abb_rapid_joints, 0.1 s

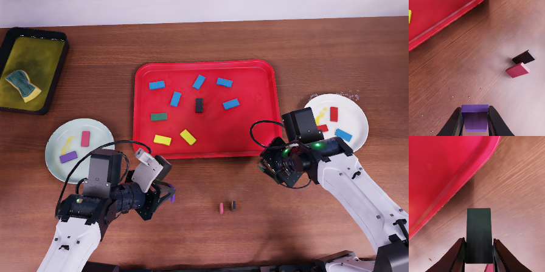R joints 13 81 47 -40 -19 61, 264 -128 82, 18 37 -91, -67 -64 -39, 19. L joints -10 61 30 -31 39 20, 207 106 105, 25 -68 -69, -69 -62 36, 20. Camera 27 28 902, 36 -1 -93, -4 -100 0
T_ROB_R: MoveAbsJ [13.0,81.3,47.1,-39.7,-18.6,61.2], vmax, fine, tool0;
T_ROB_R: g_MoveTo 19.2;
T_ROB_L: MoveAbsJ [-9.9,61.4,29.8,-31.0,38.9,20.1], vmax, fine, tool0;
T_ROB_L: g_MoveTo 19.5;

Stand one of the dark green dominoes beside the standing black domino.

T_ROB_R: MoveAbsJ [12.3,77.6,44.2,-41.8,-25.0,70.8], vmax, fine, tool0;
T_ROB_R: g_MoveTo 12.6;
T_ROB_L: MoveAbsJ [-13.3,60.4,23.6,-21.7,46.8,28.2], vmax, fine, tool0;
T_ROB_L: g_MoveTo 13.4;
